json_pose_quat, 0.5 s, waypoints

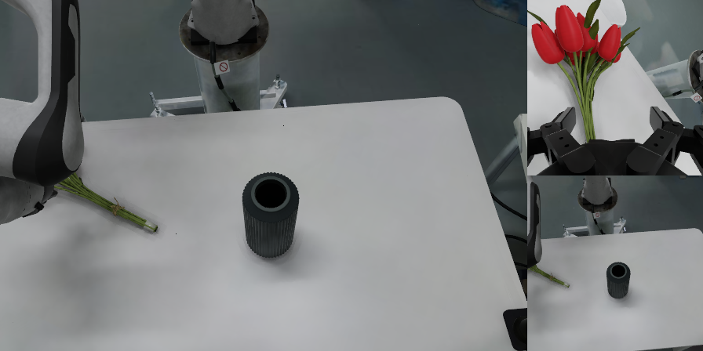R 502 -288 142, -60 6 -80, -62 59 51, 85. Camera 921 53 873, -47 3 -88, 6 100 0
{"arm": {"position": [0.502, -0.288, 0.142], "rotation": [0.270, 0.417, -0.851, -0.169], "gripper": 0.085}}

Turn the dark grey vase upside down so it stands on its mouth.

{"arm": {"position": [0.451, -0.112, 0.183], "rotation": [0.337, 0.538, -0.765, 0.110]}}
